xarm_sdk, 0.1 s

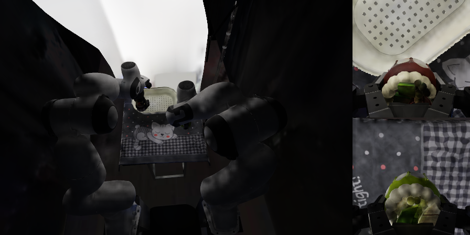R 424 -112 120, 0 0 -100, -100 -1 0, 54. L 572 143 126, 0 -3 -100, -64 -76 2, 55. Camera -163 -31 1105, 54 -3 -84, -8 -100 -2
right.set_servo_cartesian([424.0, -111.6, 120.3, 179.7, -0.3, -89.7])
right.set_gripper_position(536)
left.set_servo_cartesian([572.3, 143.1, 126.5, 178.6, -1.1, -40.1])
left.set_gripper_position(547)

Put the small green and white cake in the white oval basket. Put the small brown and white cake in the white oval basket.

right.set_servo_cartesian([424.0, -111.6, 120.3, 179.7, -0.3, -89.8])
right.set_gripper_position(135)
left.set_servo_cartesian([622.9, 131.1, 119.6, 179.6, -0.1, -39.9])
left.set_gripper_position(150)
